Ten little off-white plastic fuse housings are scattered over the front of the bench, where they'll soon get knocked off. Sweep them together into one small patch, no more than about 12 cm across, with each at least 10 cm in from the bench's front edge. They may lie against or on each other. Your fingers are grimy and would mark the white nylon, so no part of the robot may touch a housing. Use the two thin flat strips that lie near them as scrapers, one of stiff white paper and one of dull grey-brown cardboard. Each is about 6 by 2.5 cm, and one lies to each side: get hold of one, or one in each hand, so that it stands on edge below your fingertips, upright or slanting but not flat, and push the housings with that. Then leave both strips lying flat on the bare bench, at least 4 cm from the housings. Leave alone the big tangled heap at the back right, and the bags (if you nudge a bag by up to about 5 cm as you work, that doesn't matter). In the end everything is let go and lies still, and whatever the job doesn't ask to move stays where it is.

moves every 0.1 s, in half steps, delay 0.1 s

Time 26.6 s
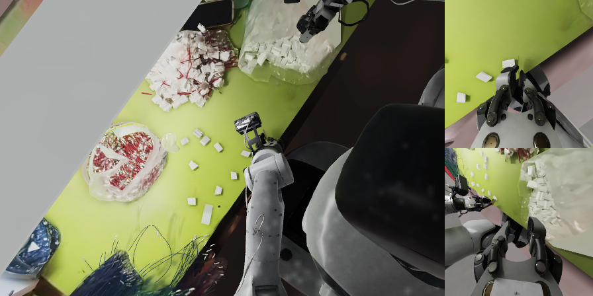C586 R556765342455578456521557580035e652698336 L537798275509590543590474535001e524744171

L476514487500506502500e474490490
L460506477498512502500e457484482
L436500473498514508500
L432496475498516508500
L427498478498516508500
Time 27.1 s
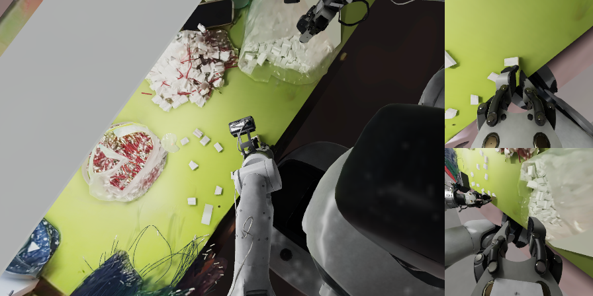C586 R556765342455578456521557580035e652698336 L530800271511590541594476526001e518741168

L424498481498516508500
L422500483498516508500
L421500485498514508500e450470495
L421500488498514508500e449470499
L420500490498516510500
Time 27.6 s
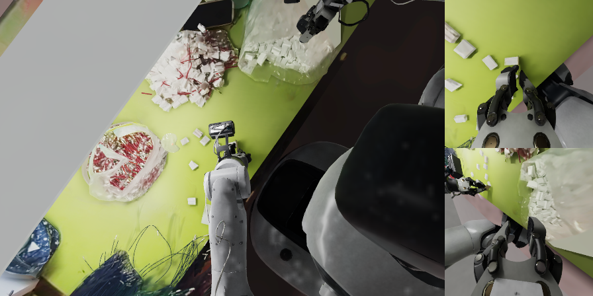C586 R556765342455578456521557580035e652698336 L512800266513591538598482511001e508735165

L424500493498516510500
L429498496498514508500
L449498499501508506500
L461498500501504504500
L466500498499506504500
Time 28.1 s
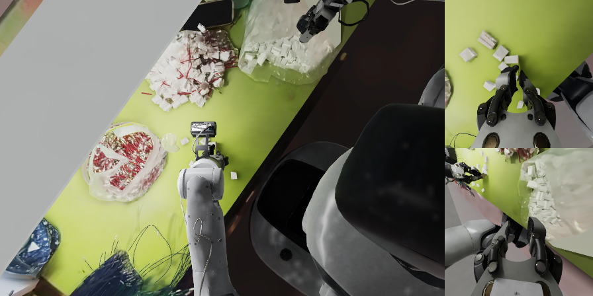C586 R556765342455578456521557580035e652698336 L497800264512592536599488498001e500731166

L494476499
L527454500e486486491
L528466502e487488493
L506490499
hold
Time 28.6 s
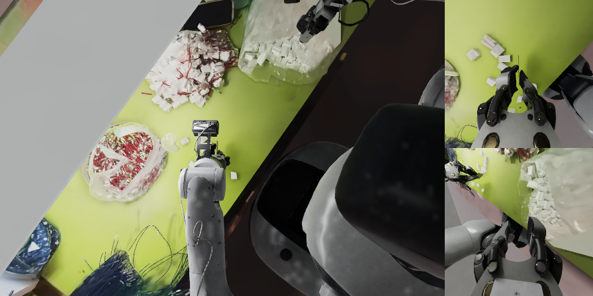C586 R556765342455578456521557580035e652698336 L498795264512593536599489496001e498728165

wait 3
L518502475501516506500
L538502451501530513500
L531504464500520508500
L532504466500520508500
L539502455503530513500
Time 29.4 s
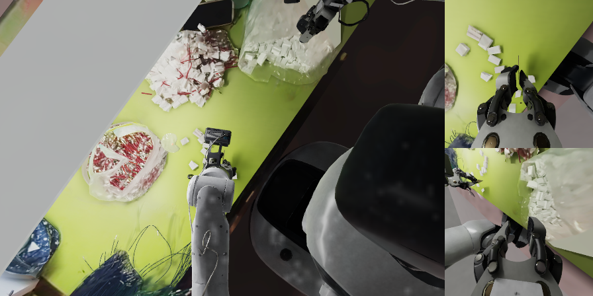C586 R556765342455578456521557580035e652698336 L503795257510593535598496482001e498726159

L533504464502522509500
L533504462502522509500
L539502453506530512500
L533504464503520507500
L528510467503522507500
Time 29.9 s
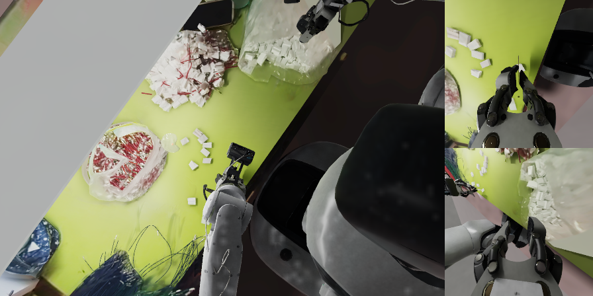C586 R556765342455578456521557580035e652698336 L510796247509593535591507460001e498722150

L533516462506532512500
L525524469501520506500
L510524490
L480514516502502500500
L465506527502506500500
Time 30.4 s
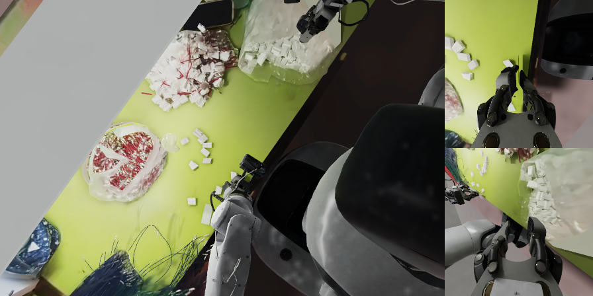C586 R556765342455578456521557580035e652698336 L513800242509593536584512447001e499720146

L446498539503506503500
L439496546503506505500
L461496530
L460496532504504501500
L451498538504508501500
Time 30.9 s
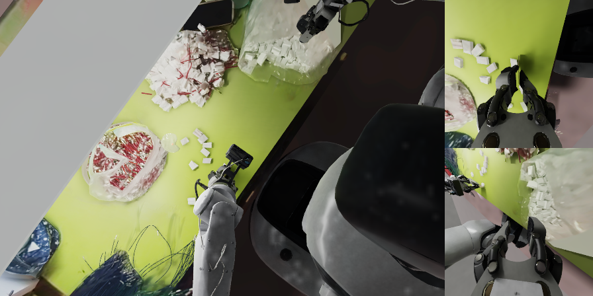C586 R556765342455578456521557580035e652698336 L503801249510593536580514442001e496721152

L457496529
L460496532502502502500
L452500541502506502500
L462496533
L473496521502502502500
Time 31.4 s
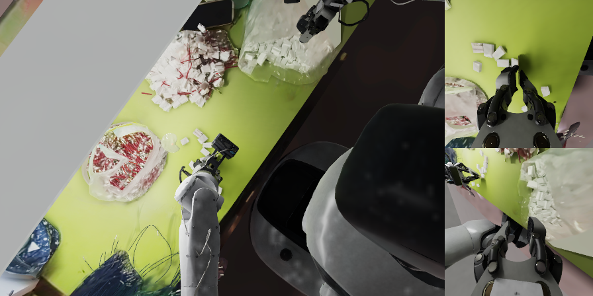C586 R556765342455578456521557580035e652698336 L491801257510593537577516439001e493721159

L477498520502504500500
L487482511
L504464499
L519470471503508503500
L524486448505516505500
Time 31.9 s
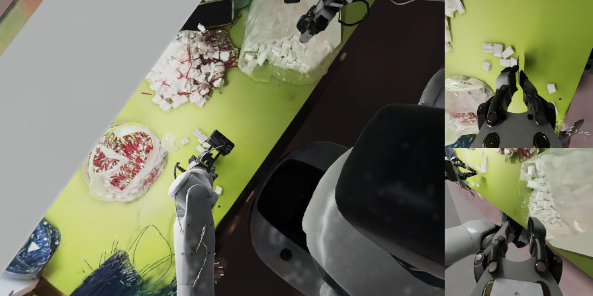C586 R556765342455578456521557580035e652698336 L489797258510592538576518437001e491719159

L524500448502514502500
L528504449502514502500
L531500441505516503500
L528504447502512502500
L526504446502514502500e503464458
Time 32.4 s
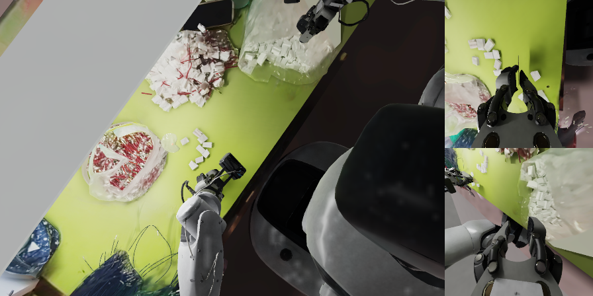C586 R556765342455578456521557580035e652698336 L495796245511591539566523429001e493713146

L531500441503518503500e505456452
L522502448502514502500
L524510456504514501500
L525518450503518503500
L518524465500512502500
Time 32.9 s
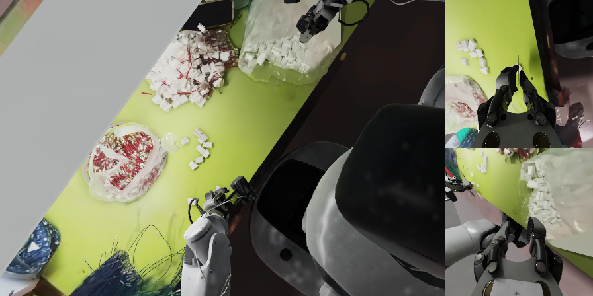C586 R556765342455578456521557580035e652698336 L500797233514590541555527421001e494706137

L506524493
L488514524502506500500
L481506541502510500500
L465498556504512501500
L456498560506514501500
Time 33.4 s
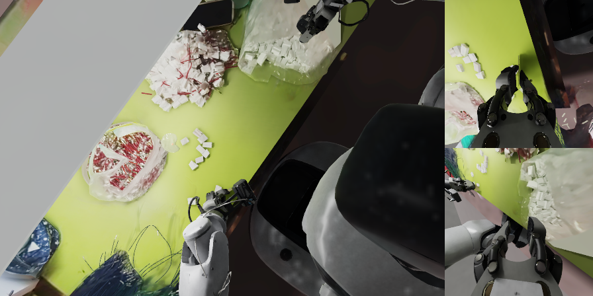C586 R556765342455578456521557580035e652698336 L499801235517590540548528417001e493707139

L448498560505516503500
L450498559503516503500e464498560
L454498559503514503500e463492565
L452498561503516505500
L466500550502514502500
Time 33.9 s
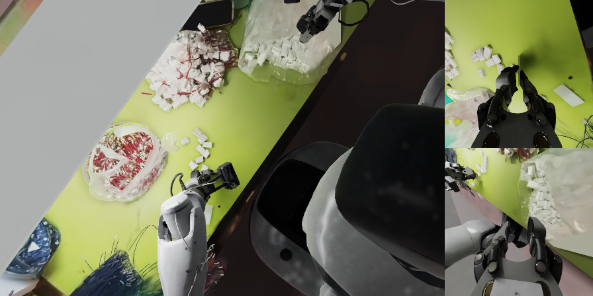C586 R556765342455578456521557580035e652698336 L487801250522589541535532412001e486709153

L479500538500508500500
L493484513
L501466494e484464490
L496472464502506502500e486452472
L483490437502512502500
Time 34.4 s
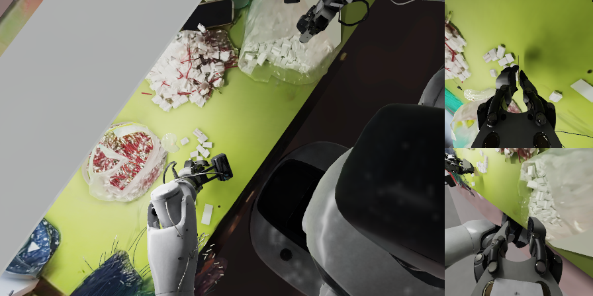C586 R556765342455578456521557580035e652698336 L484797254524588540530532410001e483706158

L483500437500510500500
L483500439500510502500
L485498437502512500500
L485500439500510500500
L483500439500510502500
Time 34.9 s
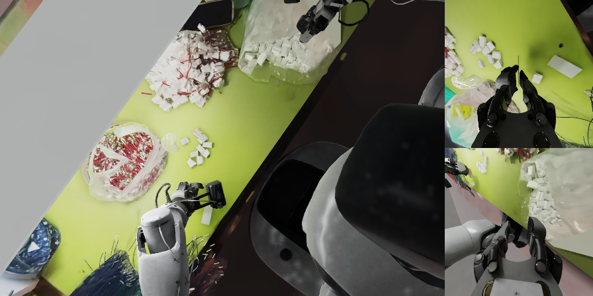C586 R556765342455578456521557580035e652698336 L480796239527588538521534408001e483697148

L482500434500512500500
L484500441500510500500e505472477
L481510447500510502500
L484518443498516500500
L489524467498508500500
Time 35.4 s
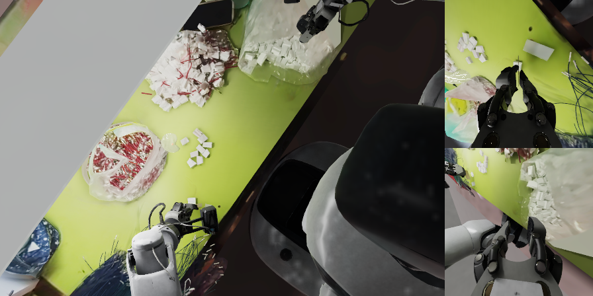C586 R556765342455578456521557580035e652698336 L476797224531588536510535407001e484692143

L493524494
L500514527
L500506545
L500500564
L500498574502502500500
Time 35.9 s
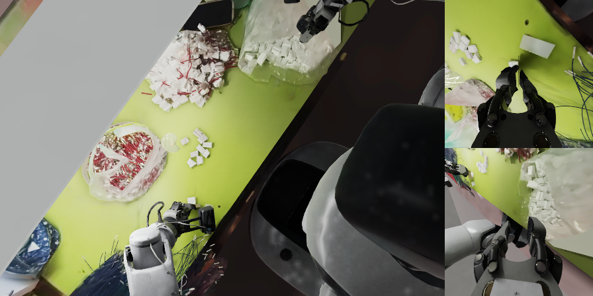C586 R556765342455578456521557580035e652698336 L475801226532588534508533406001e483694146

L503498577
L506498575
L508498574500502502500
L510498576
L509496578
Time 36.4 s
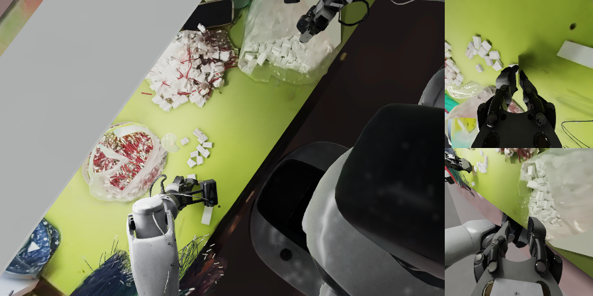C586 R556765342455578456521557580035e652698336 L477801245532589534507533406001e479699160

L507496569502502500500
L502498546
L498498534
L498498534
L503474507
